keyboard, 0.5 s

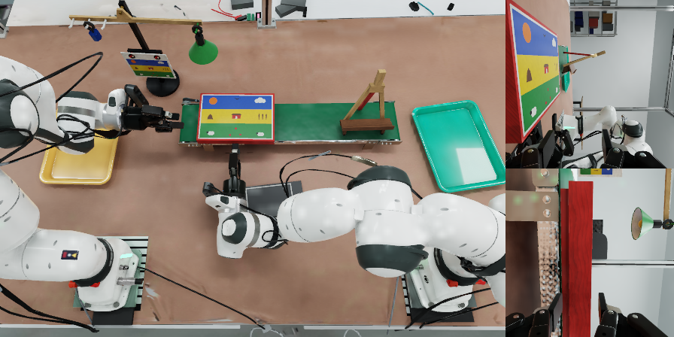R -86 940 393, 2 -1 100, 0 -100 -1, 44. L -262 845 451, 100 0 -8, 0 -100 0, 55. Camera 1042, -3 95 32, 100 3 0

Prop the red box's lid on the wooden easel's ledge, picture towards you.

R> d1 w9 L> x1
